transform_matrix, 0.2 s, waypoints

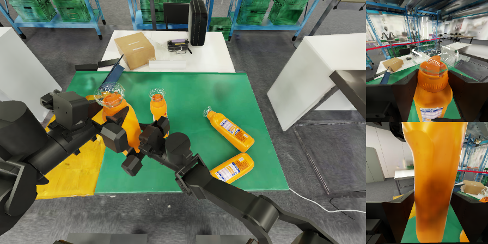R 319 116 326, 49 87 -3, 87 -49 0, 60. L 326 123 451, 86 -48 -18, -49 -87 -2, 49. Camera 68 -34 762, 57 -2 -82, 1 -100 3
right matrix: 0.016 0.870 0.492 0.319 0.028 -0.492 0.870 0.116 0.999 0.000 -0.032 0.326; gripper: 0.060
left matrix: 0.147 -0.490 0.859 0.326 -0.106 -0.871 -0.479 0.123 0.983 -0.021 -0.180 0.451; gripper: 0.049

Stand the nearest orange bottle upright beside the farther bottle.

right gripper: 0.019
left matrix: 0.147 -0.491 0.859 0.326 -0.107 -0.871 -0.480 0.122 0.983 -0.021 -0.181 0.451; gripper: 0.016
